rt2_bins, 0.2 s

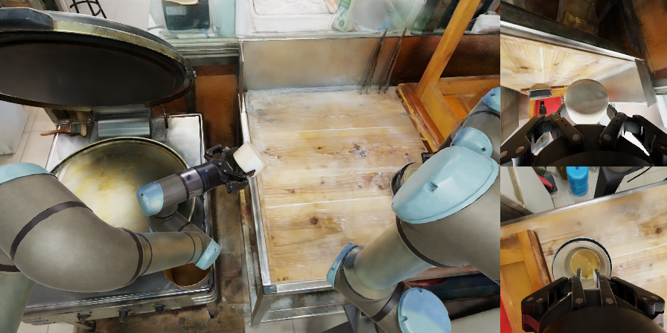R 345 -690 161, 0 0 -100, 37 93 0, 31. L 512 -150 174, 38 -89 -24, 93 35 14, 86. Camera 6 1 940, 52 -17 -83, -25 -97 5

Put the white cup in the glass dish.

0 128 128 128 128 128 128 164 91 77 164 90 135 94 47
